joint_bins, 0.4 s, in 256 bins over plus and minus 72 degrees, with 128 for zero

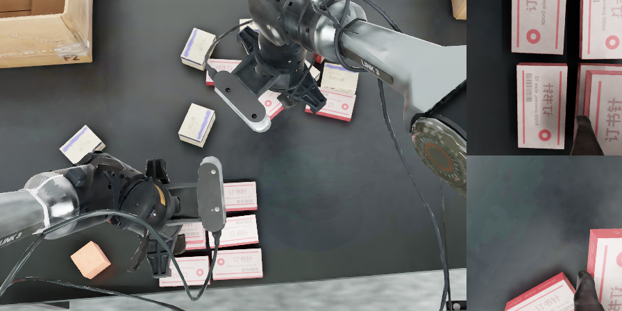R joints 37 125 -89 0 58 -94, 338 -44 76, 0 0 -100, 77 64 0, 38. L joints -44 95 -34 -15 26 54, 155 101 61, 1 -15 -99, -100 -6 0, 38. Camera -3 -1 853, 31 3 -95, -3 -100 -4

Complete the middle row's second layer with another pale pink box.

128 128 128 128 128 128 80 128 135 130 121 120 136 77
